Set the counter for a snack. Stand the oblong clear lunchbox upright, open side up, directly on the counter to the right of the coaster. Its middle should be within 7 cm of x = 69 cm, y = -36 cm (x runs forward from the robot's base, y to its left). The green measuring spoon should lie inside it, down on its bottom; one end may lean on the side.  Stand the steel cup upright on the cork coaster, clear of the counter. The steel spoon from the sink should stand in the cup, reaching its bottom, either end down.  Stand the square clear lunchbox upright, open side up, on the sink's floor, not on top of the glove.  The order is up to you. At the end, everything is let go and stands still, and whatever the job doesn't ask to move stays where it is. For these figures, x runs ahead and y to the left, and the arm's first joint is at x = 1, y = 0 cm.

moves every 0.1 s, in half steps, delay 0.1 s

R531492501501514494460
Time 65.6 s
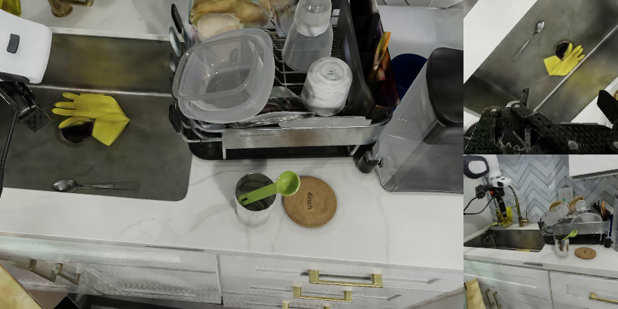C563 R425631340489596527439472574088e387552213

R562484500501528487460
R596474498501540479460
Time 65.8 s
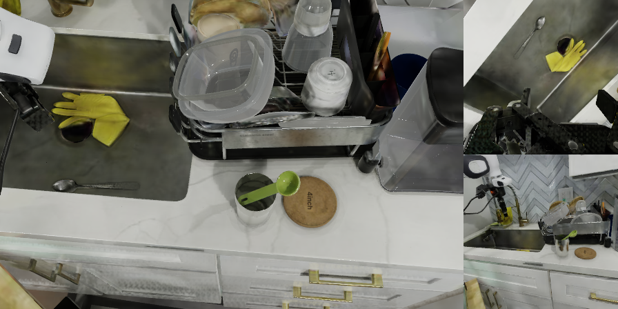C563 R430630341493596529445473579081e386552213

R611468499500548475460
R621468501500550473460
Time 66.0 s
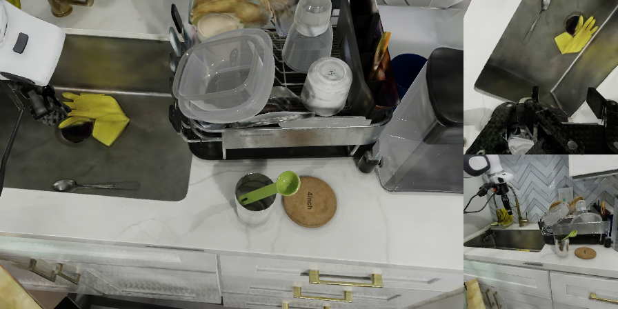C563 R444626340510595529460477589056e383552216

R618470503500550475468
R620470505502550475478
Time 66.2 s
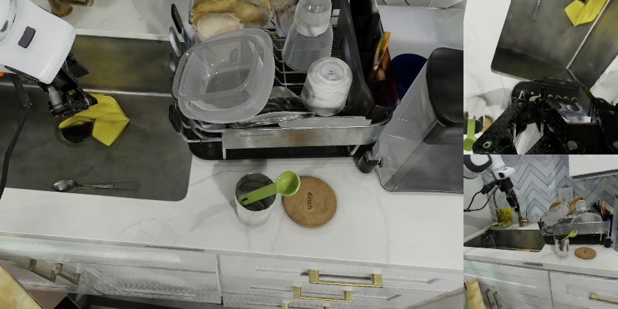C563 R453623340520594527472479594041e381552219

R620468503500550473488
R605472502501546477500
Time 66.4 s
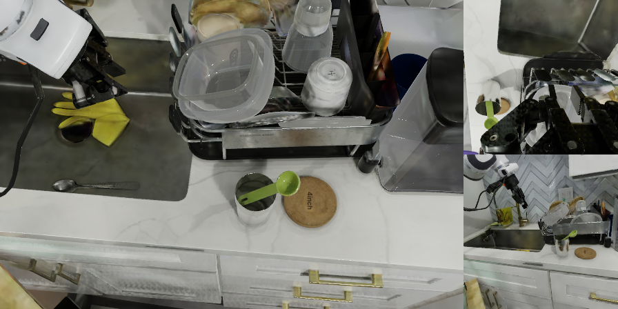C563 R469619340537590521492480598024e381551226

R592474505500540482500
R564482504501526485500
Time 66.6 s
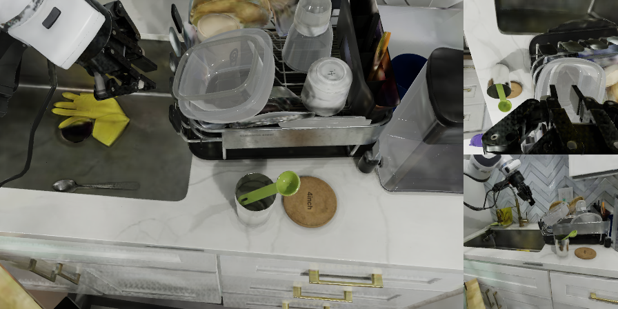C563 R477617340544588517503480598024e381551230

R542488503500518490500
R515496501499508496500
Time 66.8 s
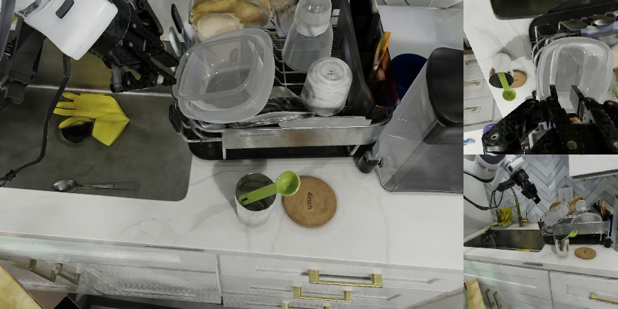C563 R483616340549586513511479597024e383551234

R504498501
hold
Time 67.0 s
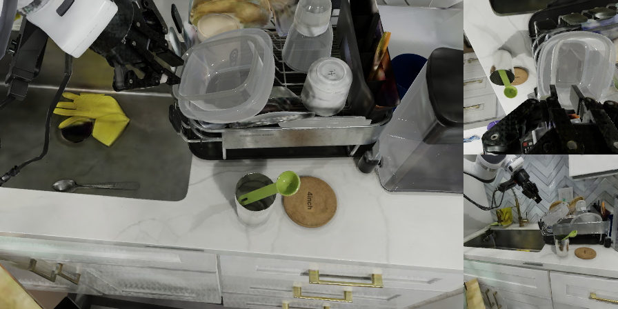C563 R484615340550586512512479597024e383550235

hold
hold
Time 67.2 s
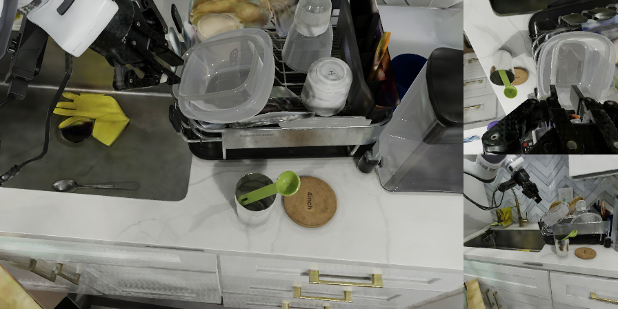C563 R484615341550586512512480597024e383550235

R513520501502500500500
R526542504
R539564507503500495500
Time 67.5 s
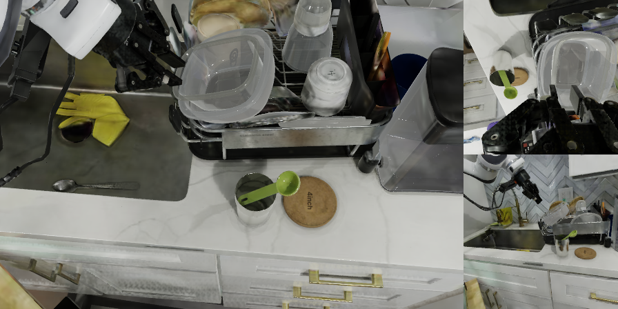C563 R485618340550586512512479597024e384550236

R540570511
R531558509
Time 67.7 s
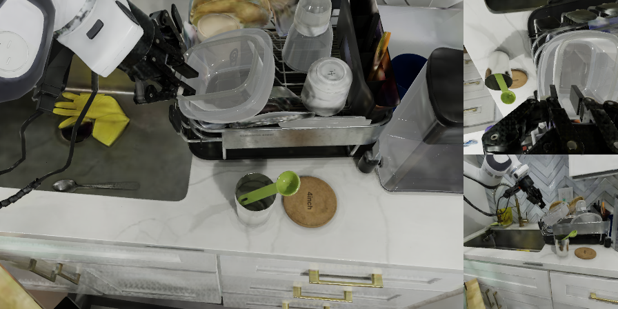C563 R491627341552585513512478597024e389550239

R527544508
R520526506
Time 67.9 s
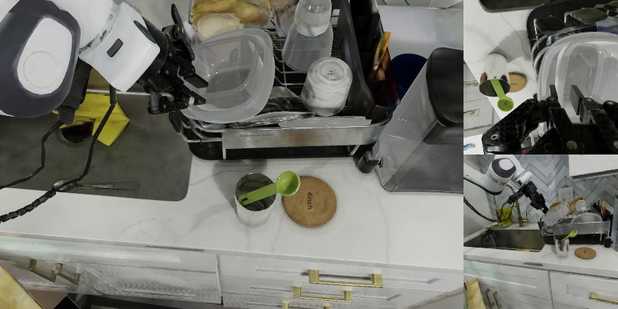C563 R494632342552585513512478597024e392549241

R513522505
R507510503501502498476
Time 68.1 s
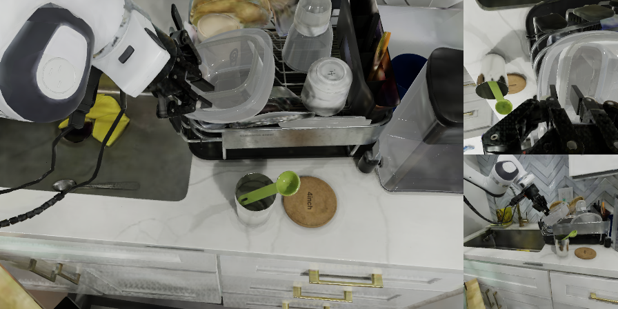C563 R495634342552585513512478597024e394549242

R502502501501502498476
R499500502500500498479
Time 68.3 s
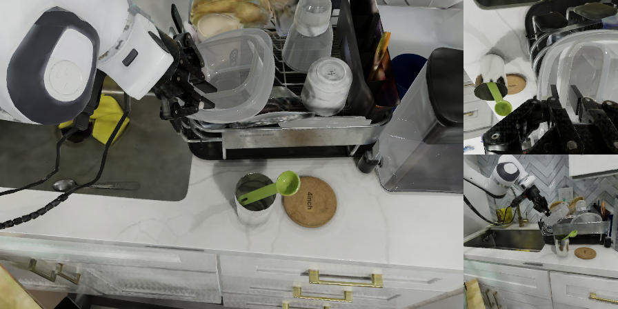C563 R495635343552584513513478597017e395549242

R500500500500500500489
R500500500500500500491
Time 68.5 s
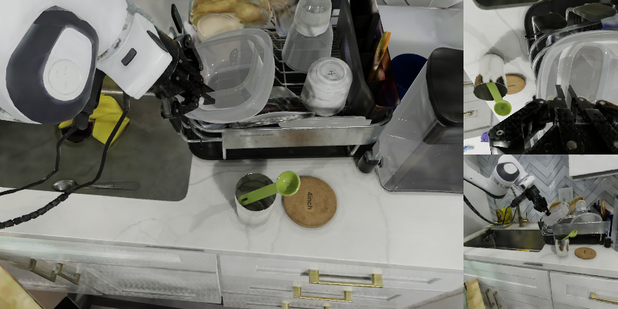C563 R495635343552584513512478597009e395549242

R500500500500500500491
R500500500500500500491
hold
R484472500
R467442499
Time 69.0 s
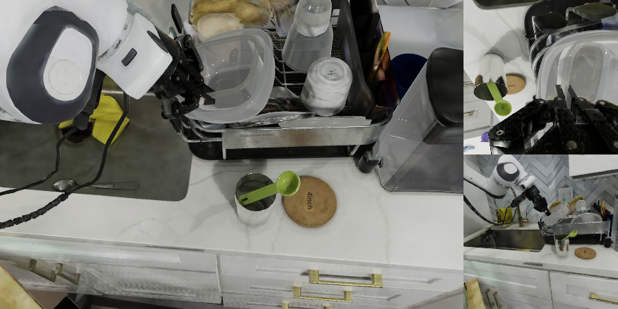C563 R495634343552584513512478597009e394549242

R453414484
R456408469499500504491
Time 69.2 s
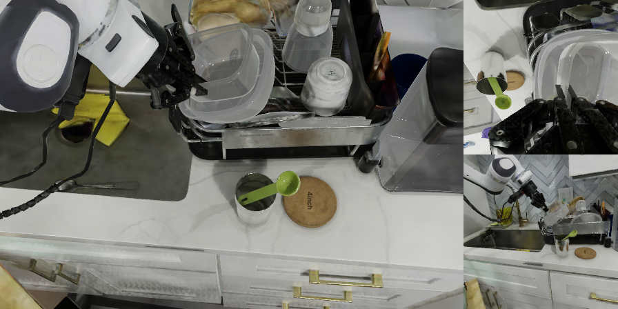C563 R491626343553584513512478597009e389550239

R495436433500498510491
R528460407499496515491
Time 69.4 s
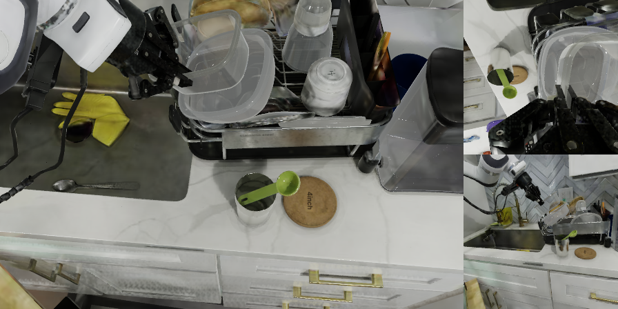C563 R488617338552585512513478597009e383550235

R555484391500494516491
R553486393500494516491
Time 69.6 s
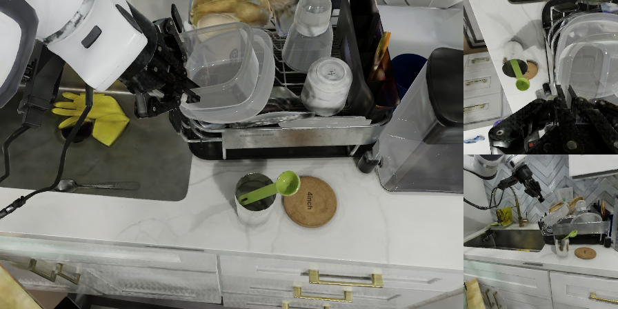C563 R493614327547587512513479597009e382551231

R566492403500494516491
R580500412500494518491
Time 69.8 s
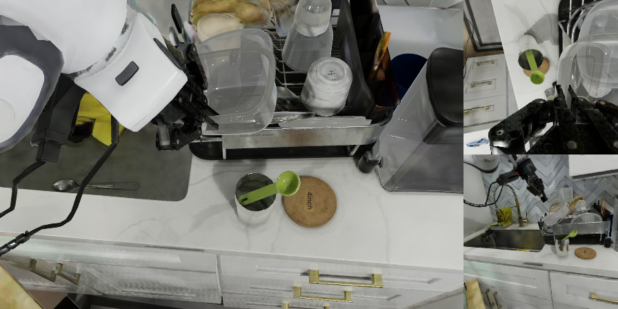C563 R499612315542590513513480597009e383551228

R600514436499494521491
R611520450499494521491
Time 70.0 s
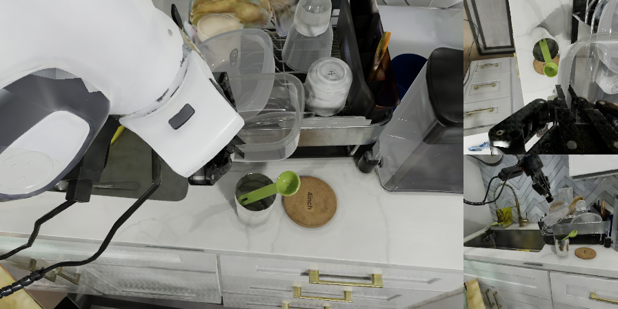C563 R508613306535593513512482598009e388550228

R617526465498494519491
R618526469498494519491
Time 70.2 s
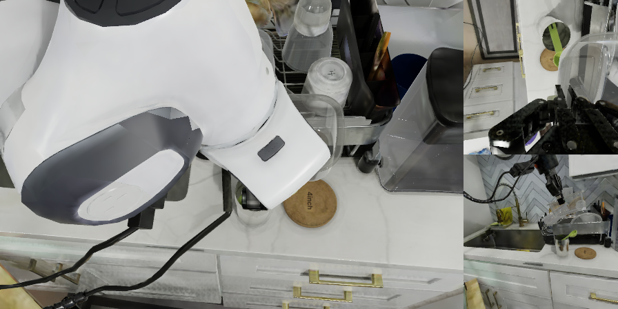C563 R520616301528595513512483598009e399548232

R617526473498494519491
R619526474501494520491
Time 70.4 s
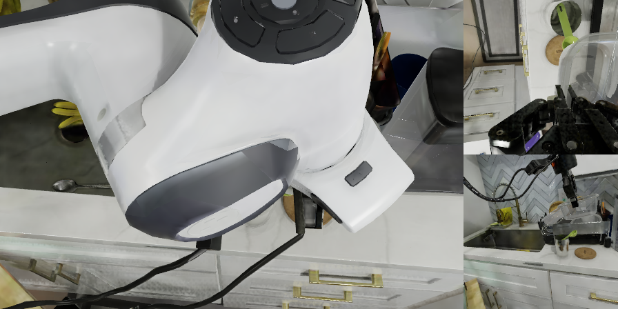C563 R533619297522597513511485598009e411549236

R619528472501494520491
R619528472498494519491
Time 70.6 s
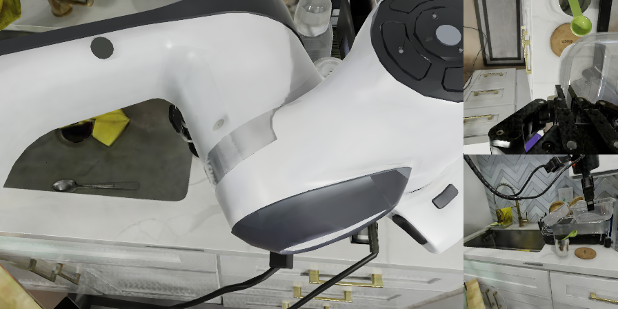C563 R545623293514598513510485598009e424552240

R612548476498494517491
R600566481499496515491
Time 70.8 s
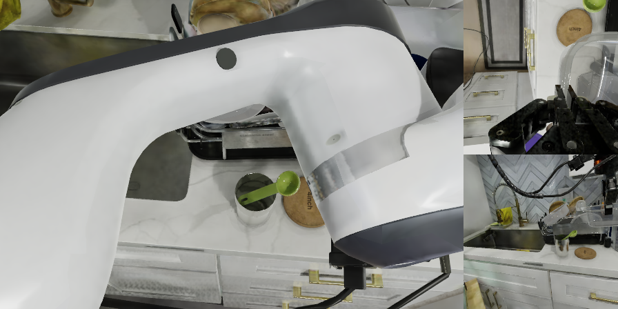C563 R560628289506599512509487599009e441560245

R577594486500498510491
R558606493
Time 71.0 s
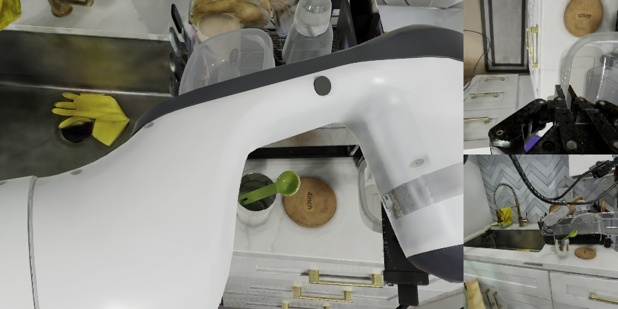C563 R569638287502599512509488599009e451567247

R537606500
R531600501
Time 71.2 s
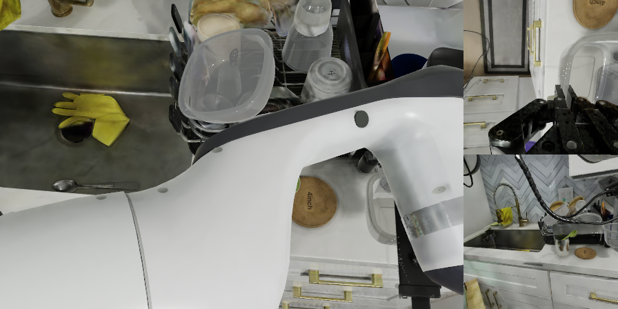C563 R573648287501599512509488599009e456571248

R518576500
R515554501
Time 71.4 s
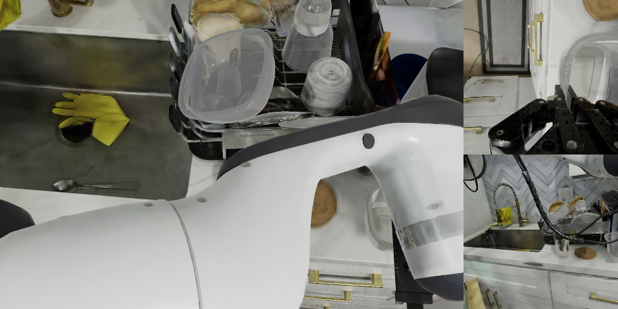C563 R576660287501599512509488599009e460575249

R504532501
R500528502
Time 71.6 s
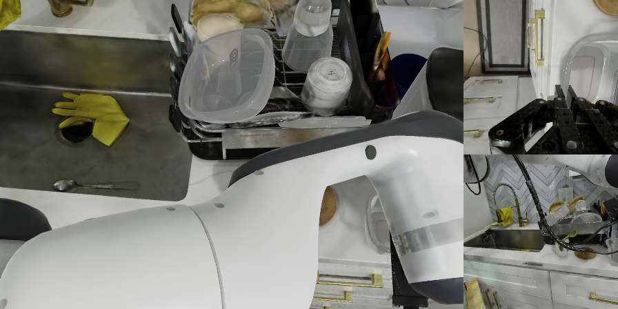C563 R576662287501599512509488599009e461576250

R500518500
R502508501
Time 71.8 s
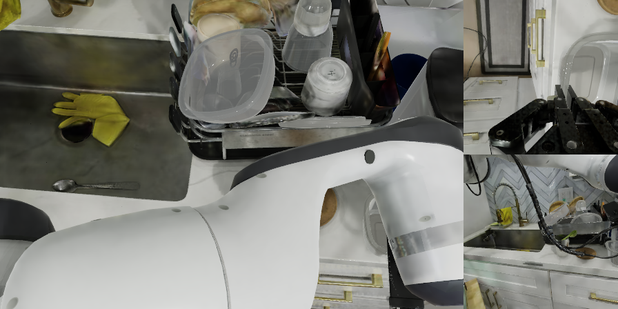C563 R576665287501599512509488599009e461576250

hold
hold
